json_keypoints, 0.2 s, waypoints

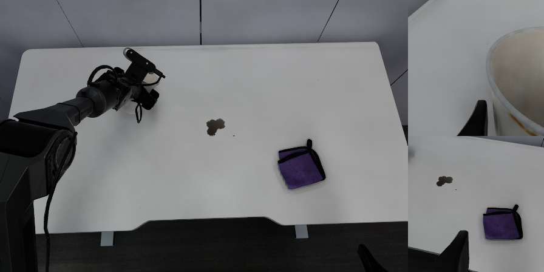R 99 -272 378, 82 16 -55, 21 -98 2, 100. L 536 187 102, 54 -6 -84, -50 -82 -26, 78. Camera 88 17 858, 36 -1 -93, -3 -100 0
{"right": {"points": [0.9, -291.5, 444.1, 86.1, -213.3, 376.2, 111.6, -330.3, 379.0]}, "left": {"points": [471.8, 194.6, 203.1, 511.7, 146.6, 89.4, 561.2, 227.7, 115.2]}}

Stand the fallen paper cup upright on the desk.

{"left": {"points": [483.8, 201.3, 199.1, 540.7, 137.6, 102.7, 587.3, 216.5, 123.9]}}
